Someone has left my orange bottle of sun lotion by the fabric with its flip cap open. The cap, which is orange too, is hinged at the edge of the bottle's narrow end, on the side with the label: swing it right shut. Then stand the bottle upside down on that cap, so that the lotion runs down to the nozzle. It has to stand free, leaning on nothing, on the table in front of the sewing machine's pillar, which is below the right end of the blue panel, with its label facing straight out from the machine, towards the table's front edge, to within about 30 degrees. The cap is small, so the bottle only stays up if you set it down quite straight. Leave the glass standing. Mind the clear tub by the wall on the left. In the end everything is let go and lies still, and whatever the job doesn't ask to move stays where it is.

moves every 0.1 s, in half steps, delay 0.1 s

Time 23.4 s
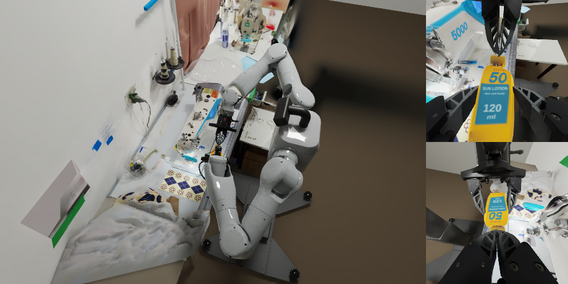C555 R510774439477571433403490523000e585693520 L506781425501574568599510487059e524734304

R501510506
R500510504
R499510503
R499512503
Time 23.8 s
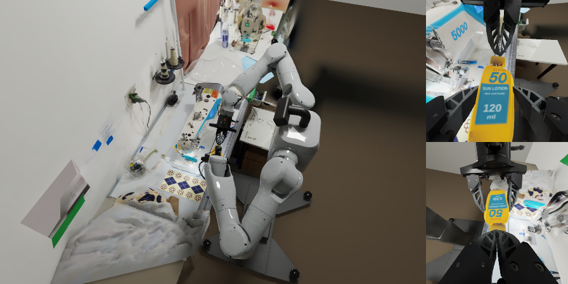C555 R510776440477571433403491523000e584693519 L506781425501574568599510487059e524734304

R498512501
R500510500
R500508500
R499508498
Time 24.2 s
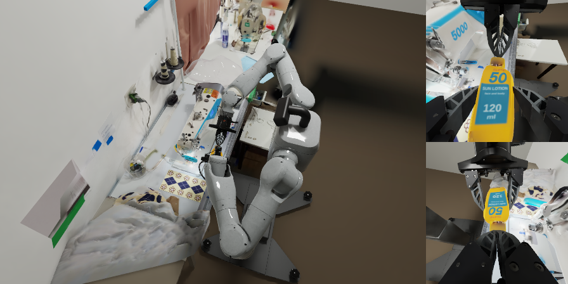C555 R510778440477571433403491523000e583693519 L506781425501574568599510487059e524734304

R499510498
R498510496e489490494
R498508496e487488495
R498506496
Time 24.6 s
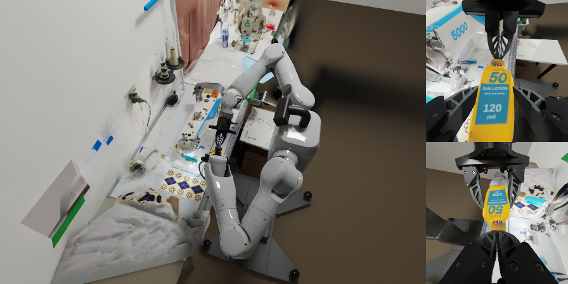C555 R510780440477571433403491524000e582693519 L506781425501574568599510487059e524734304

R498504496
R498502495
R498502492
R499500494
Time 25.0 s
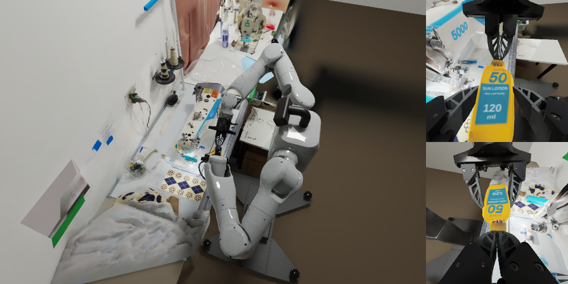C555 R509781440477571434403491524000e580692518 L506781425501574568599510487059e524734304

R500500500
hold
hold
hold
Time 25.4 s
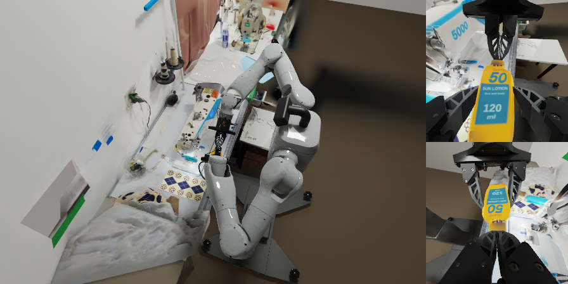C555 R509781440477571434403491523000e581692518 L506781425501574567599510487059e524734304

hold
R503498507
R505498515
R509484529
R510472542 L498502496
R518450560 L498502496
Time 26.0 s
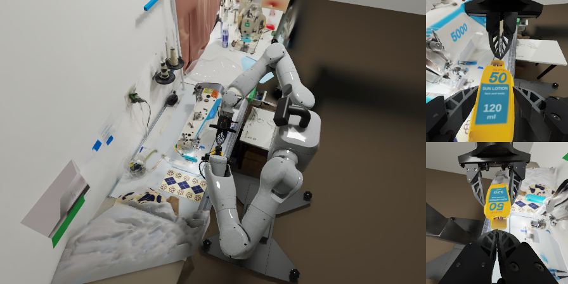C555 R511779443478571433403491523000e585692519 L507781426502573568599510486059e524734304

R527436573 L498502496
R524426581
R523426584
R523426584
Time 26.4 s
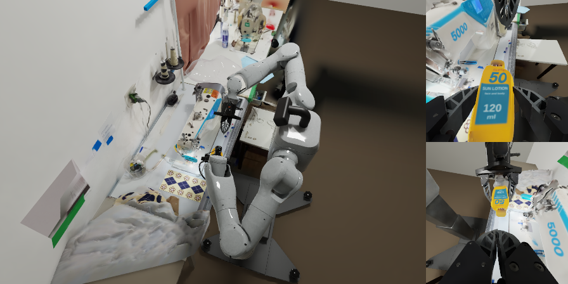C555 R518767457479571433403492522000e602695521 L506781425501573568599510487059e524734304

R522426587502504504500
R521424585502504504500
R521422585500504504500
R523424584500504504500
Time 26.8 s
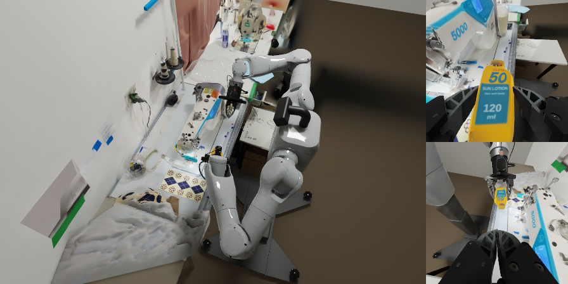C555 R524753474480572433403492522000e615702520 L506781425501574568599510487059e524734304

R523426584500504504500
R518438569
R513452553
R506476528
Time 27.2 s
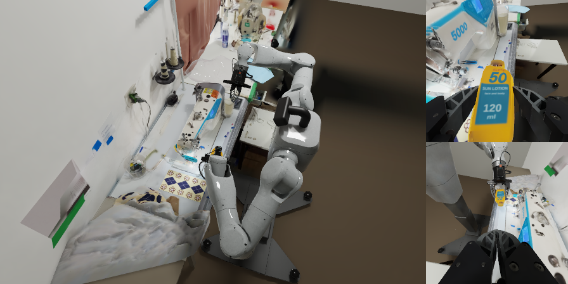C555 R530740488478571433403491522000e620707519 L506781425501574568599510487058e524734304

R502496510
hold
hold
hold
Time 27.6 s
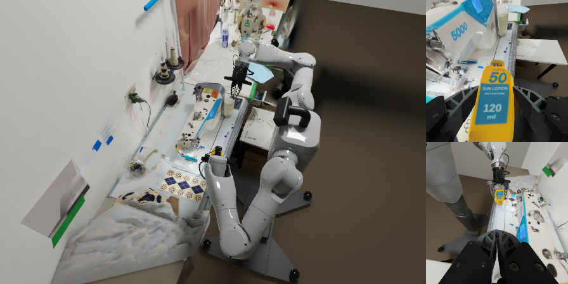C555 R530738490477571434403490523000e620707519 L506781425501574568599510487058e524734304

L503502512496506506490
L505504522492512512490
L510500522495510509490
L507502521496510511490
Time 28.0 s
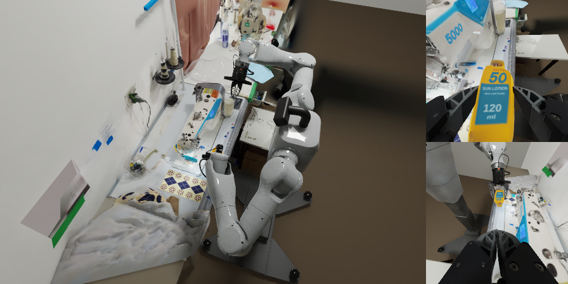C555 R530738490477571434403490523000e620707519 L507782427501576565597515482058e521735307

L507504525493514514490
L514504531491516515490
L509504524494512511490
L509504524494512511490e468488530
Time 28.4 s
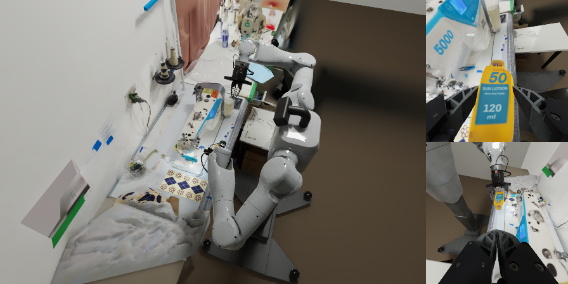C555 R530738490477571434403490523000e620707519 L509782432499579562593523473058e516737313

L505506526491514515490e462484537
L508504527490516518490
L508504523493512514490
L508504523494512511490
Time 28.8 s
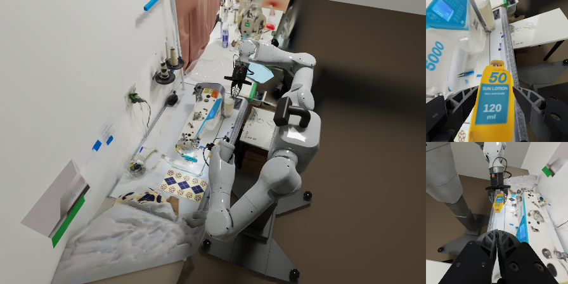C555 R530738490477571434403490523000e620707519 L510783437496581558588531463058e510735320

L507506525493514514490
L508504527492514517490
L507504521492512512490e470476540
L506504523492512512490e471472542
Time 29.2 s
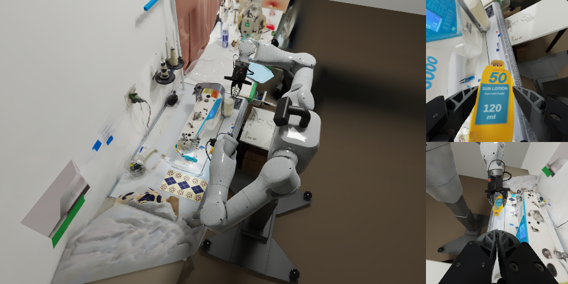C555 R530738490477571434403490523000e620707519 L511784441493583555582537455058e506734327

L503504525492512517490
L508504527490514518490
L505506522491512515490
L504504523493512514490
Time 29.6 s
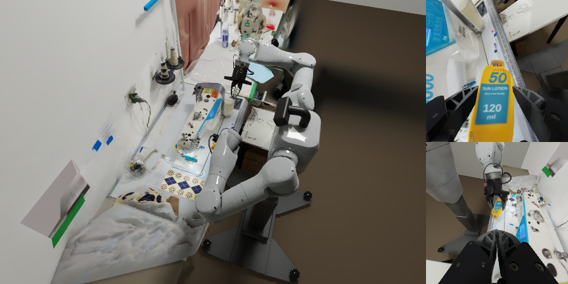C555 R530738490477571434403490523000e620707519 L513784447489585551573542446058e500729337

L505506524491514515490
L506506528492516517490
L503504521493512514490
L505506520491510513490e479434556
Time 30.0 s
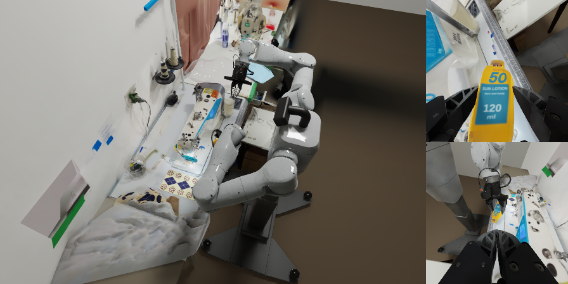C555 R530738490477571434403490523000e620707519 L515785452485586548562546437058e496724347

L503504525492512517490e480420566
L496502526490516522490
L498506519491512515490
L501504522493510514490
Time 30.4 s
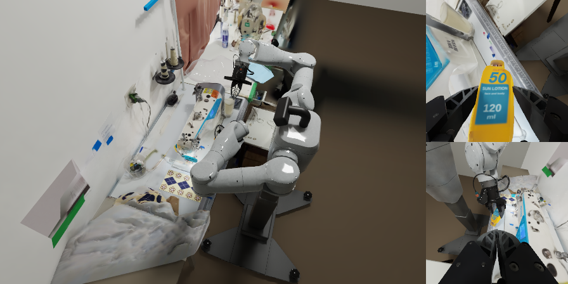C555 R530738490477571434403490523000e620707519 L517786457481587545552548429058e494713359

L500504524492512517490
L502504528491514519490
L499504522494512516490
L501504522493512514490
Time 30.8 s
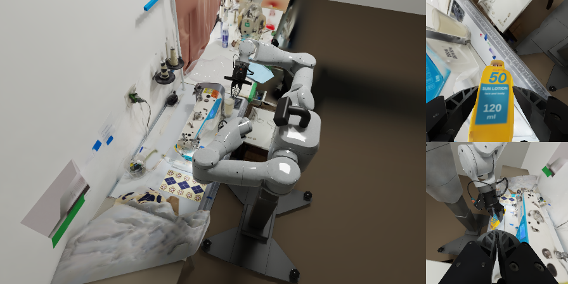C555 R530738490477571434403490523000e620707519 L518787462476587543540549423058e495707369

L500506524492512517490
L500504529491514519490e520456563
L499504522493510514490e520458553
L496502524494510516490
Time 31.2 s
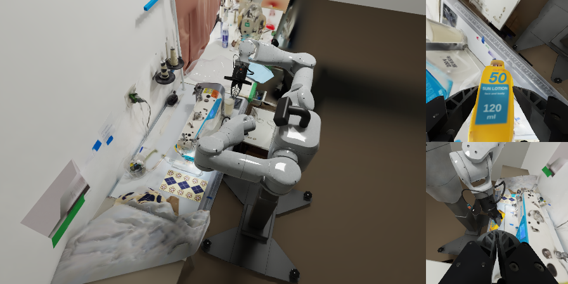C555 R530738490477571434403490523000e620707519 L520788467471587541528548417058e498701380

L496504526492512517490
L500504529490514518490
L496504524494512516490
L497504523494512516490
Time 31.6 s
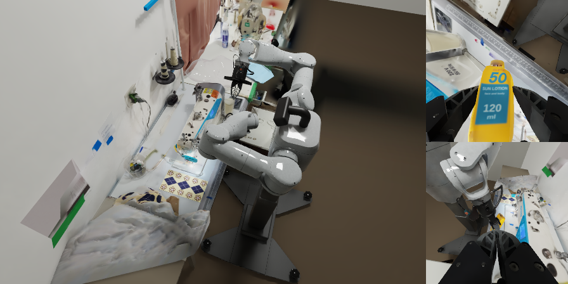C555 R530738490477571434403490523000e620707519 L521788472466585539516546413058e503695390

L497506523492512517490e537470547
L498504529493514519490e541468552
L494502525494510516490
L494502525494510516490
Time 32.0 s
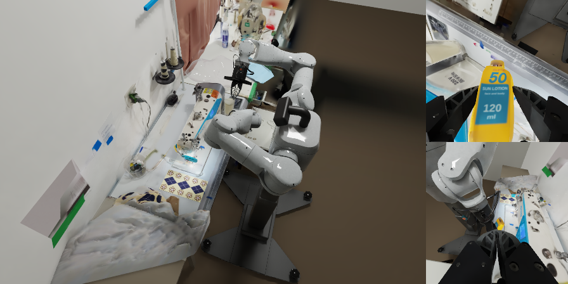C555 R530738490477571434403490523000e620707519 L522790477461584539503543410058e509691398

L495504527492512517490
L497504528490514518490
L496502524494510516490
L495502527494510516490
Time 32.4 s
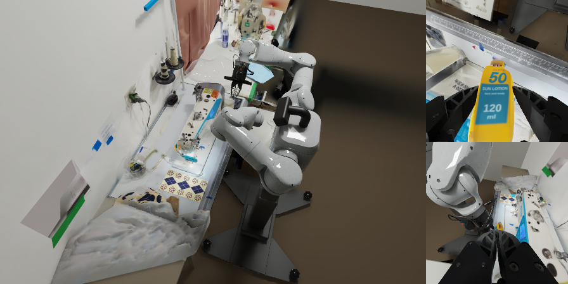C555 R530738490477571434403490523000e620707519 L523791482456582538491538408058e516689406

L495504527492512517490
L494502531493514519490e522520523
L494502525494512516490e501536511
L502508523494510511490
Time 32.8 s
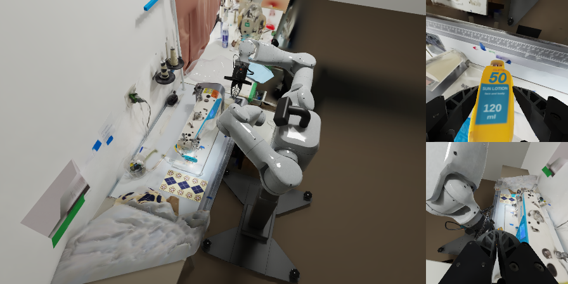C555 R530738490477571434403490523000e620707519 L522791487450578538478531408058e521690411

L507508525494510511490
L507508525494510511490
L507510521493508510490
L505508515496506506490
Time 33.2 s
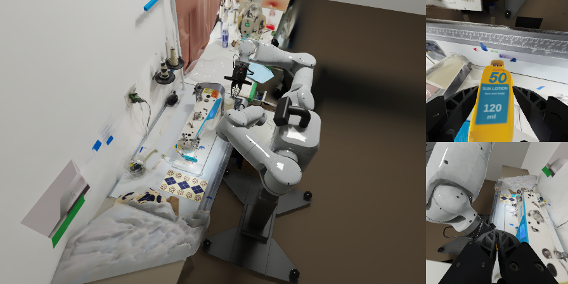C555 R530738490477571434403490523000e620707519 L523792492446575539468525409058e520700412

L504506514498504505490
L502502514497506508490
L505506515494506507490
L504506514496506506490e502544499
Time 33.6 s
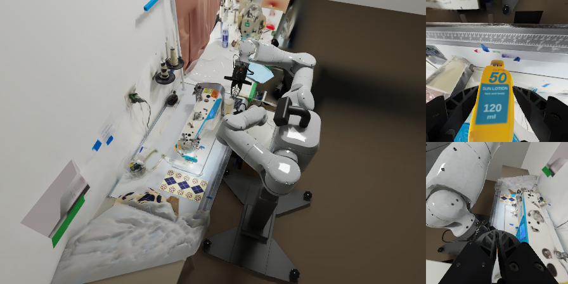C555 R530738490477571434403490523000e620707519 L524793495444573540462520410058e520708412

L504506514498504505490
L501506511496504506490
L501502511496504506490
L502502508
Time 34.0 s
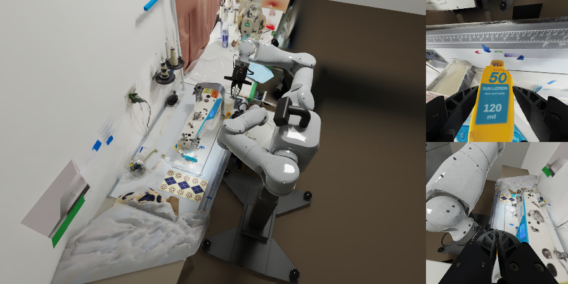C555 R530738490477571434403490523000e620707519 L524794497442571540457516411058e521715412

L502502508499502503490
L502502508498504505490
L502502508
L502502508497502503490
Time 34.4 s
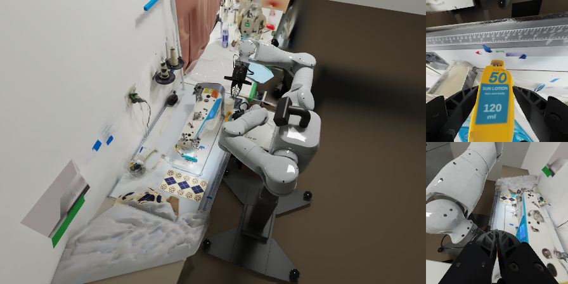C555 R530738490477571434403490523000e620707519 L525794499441570541455514412058e522719412

L500502509498504505490
L502504508497504503490
L500502509498504505490
L502502508498502505490
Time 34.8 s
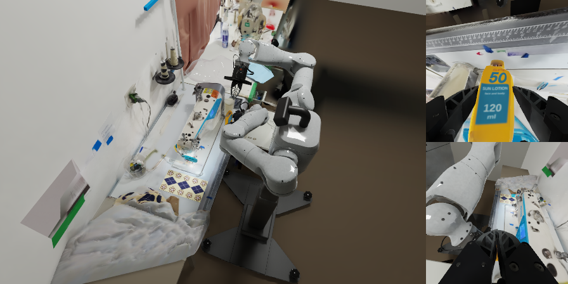C555 R530738490477571434403490523000e620707519 L525795501440569542452511413058e523723411

L503504507498502505490
L502502505
hold
hold
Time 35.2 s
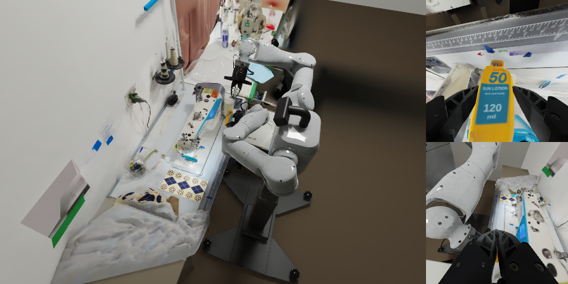C555 R530738490477571434403490523000e620707519 L525795502439568542450509414058e524727411

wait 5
L500504500
L500508500
L500508500
L500508500
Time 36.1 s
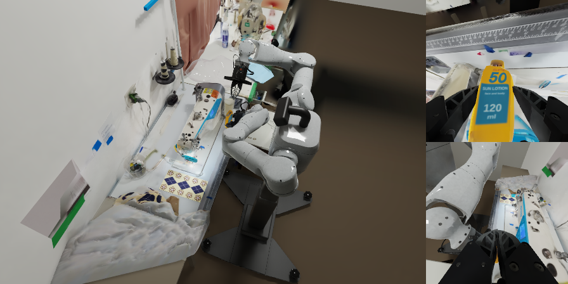C555 R530738490477571434403490523000e620707519 L525796502439567542451509414058e525728411

L500508500
L500508500
L500508500
L500510500
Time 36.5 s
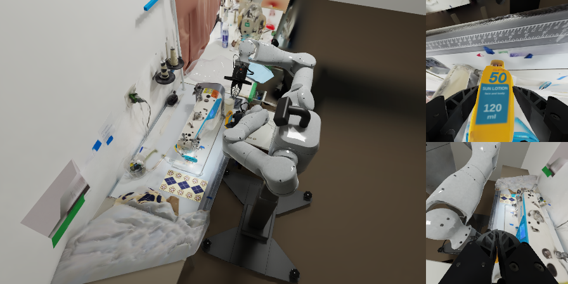C555 R530738490477571434403490523000e620707519 L525797502439567542451509414058e525729411

L500510500
L502510499
L501510497
L500500500
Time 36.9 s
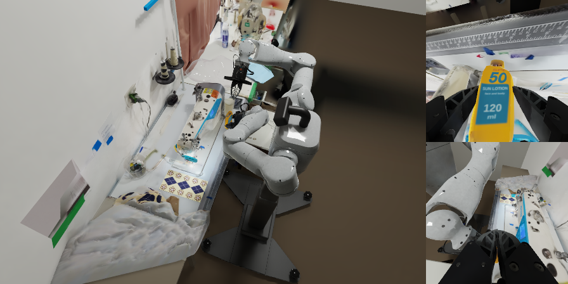C555 R530738490477571434403490523000e620707519 L525798502439567542450509414058e526730411

hold
hold
hold
hold
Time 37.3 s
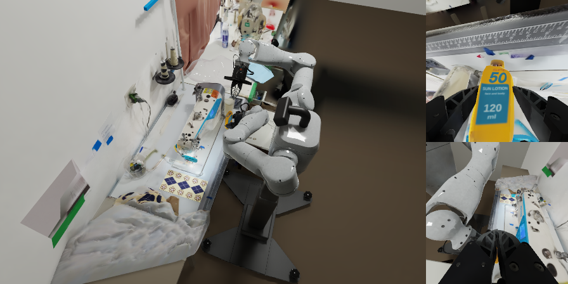C555 R530738490477571434403490523000e620707519 L525798502439567542450509414058e526730411

L500502500501500502522
L500502500501500502522
L500502500500500500518
hold
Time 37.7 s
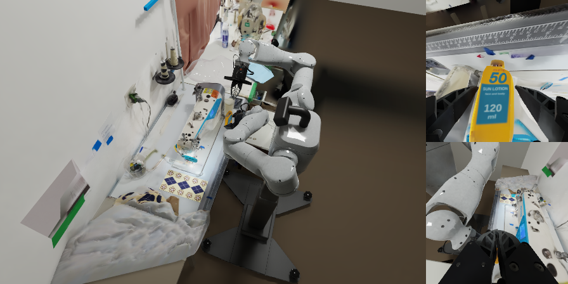C555 R530738490477571434403490523000e620707519 L525798503439567542450509414077e526730411

hold
hold
hold
L508494494500504500500
L519490489500508500500
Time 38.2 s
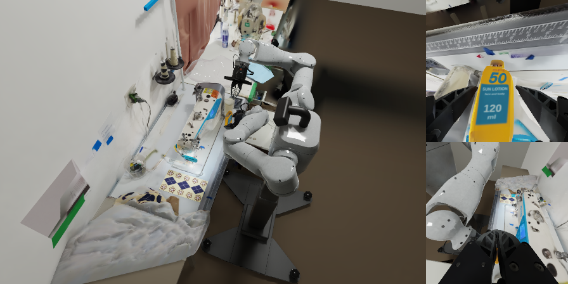C555 R530738490477571434403490523000e620707519 L525798502439567542450508414078e526730410

L518490492500506500500
L518488492502506499500
L521486488502508499500
L523484487500510500500
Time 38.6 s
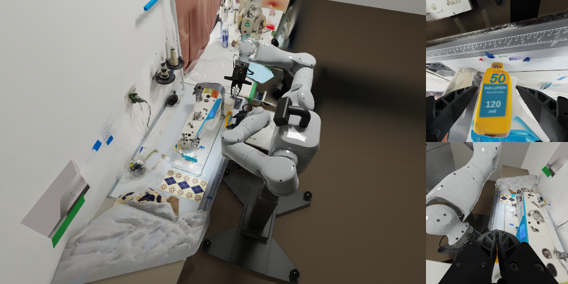C555 R530738490477571434403490523000e620707519 L529796500441567545446509416078e523729409

L516488493501508502500
L513472474501514502500
L512456453500522500500
L507444444500526500500
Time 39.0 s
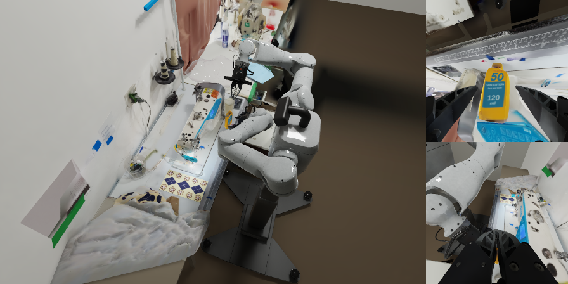C555 R530738490477571434403490523000e620707519 L532792496445567550439509421078e518726406

L507440442500526500500
L503450454500522500500
L502462466501516502500
L502480481501508502500e485466487
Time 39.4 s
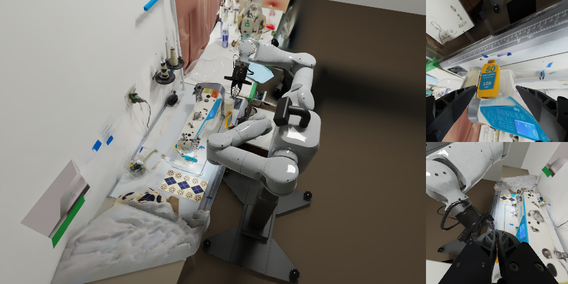C555 R530738490477571434403490523000e620707519 L532782485453567558428509431078e507719396

L504492494e496476500
hold
hold
hold
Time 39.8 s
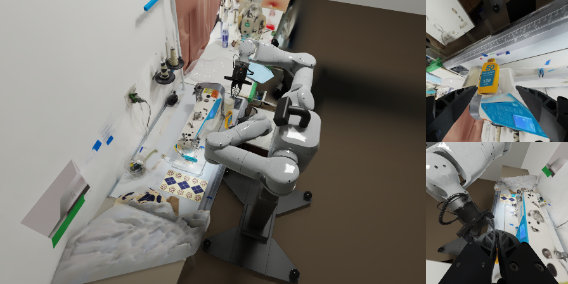C555 R530738490477571434403490523000e620707519 L532780484454567559426509433078e506716395

hold
hold
hold
hold
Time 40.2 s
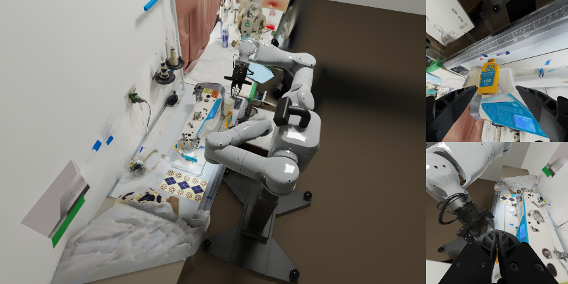C555 R530738490477571434403490523000e620707519 L532780484454567559426508433078e506715395

hold
hold
hold
hold
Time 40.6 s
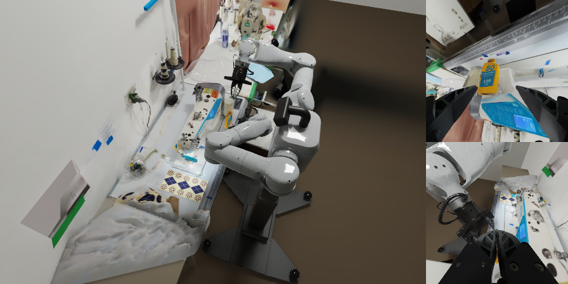C555 R530738490477571434403490523000e620707519 L533781484454567559426508433078e506715395

hold
hold
hold
hold
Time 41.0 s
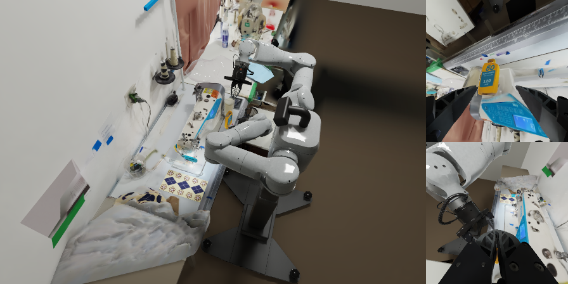C555 R530738490477571434403490523000e620707519 L533781484454567559426508433078e506715395

done
